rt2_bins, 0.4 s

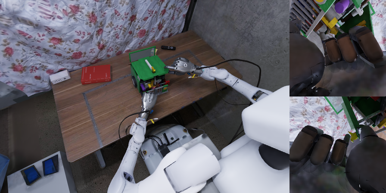R 535 -73 243, 77 42 -47, -27 -45 -85, 25, tips -62 -144 231, -61 -178 229, -25 -142 141, -5 -144 132, 11 -151 128. L 469 54 111, 69 -36 -63, 56 -28 78, 43, tips -74 138 217, -75 193 221, -35 149 126, -22 154 116, -3 163 109. Camera 30 341 963, 46 -23 -86, -45 -89 0

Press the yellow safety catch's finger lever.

0 128 128 128 128 126 128 183 128 128 128 128 128 128 128 128 128 128 128 128 128 128 128 128 128 128 128 128 128 132 128 128 128 128 128 128 128 128 128 128 128 128 128 128 128
